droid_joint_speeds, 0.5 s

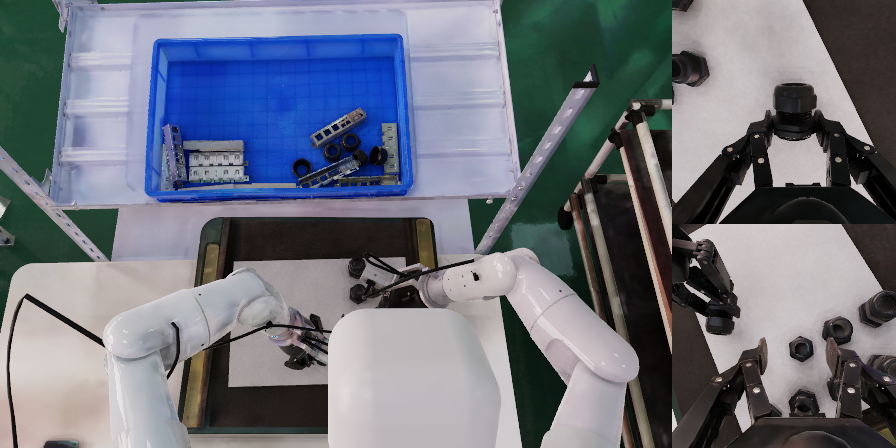R joints 89 -62 -83 58 -76 -54 45, 452 -30 155, 10 53 -84, 91 -39 -14, 55. L joints -95 68 104 -73 95 55 -26, 368 74 85, 1 -24 -97, -88 45 -12, 41. Camera 69 30 1441, 41 0 -91, 0 -100 0

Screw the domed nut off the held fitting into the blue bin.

[0.10, -0.07, 0.13, -0.53, 0.35, -0.41, 0.16, 0.41, -0.03, -0.27, -0.32, 0.06, -0.38, 0.12, 0.35, 1.00]
